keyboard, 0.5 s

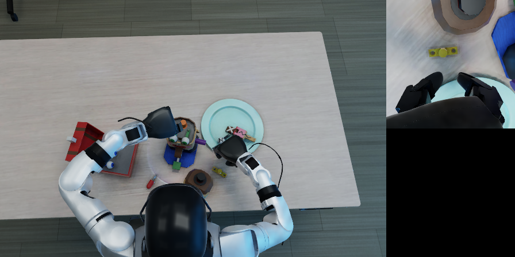R 116 1004 249, -10 99 -5, -79 -5 61, 21, tips -9 68 129, -9 95 128, -47 40 57. L -78 849 312, 3 92 39, 100 -6 7, 16, tips 2 71 122, 1 94 127, 45 46 56. Camera 1064, 0 94 34, 100 -1 0

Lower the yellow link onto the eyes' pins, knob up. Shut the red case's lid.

R> a7 f8 s22 q2 j2 z7 L> a54 f2 s3 k3 q12 l3 z21 thumb 1 -5 1 index 1 5 2
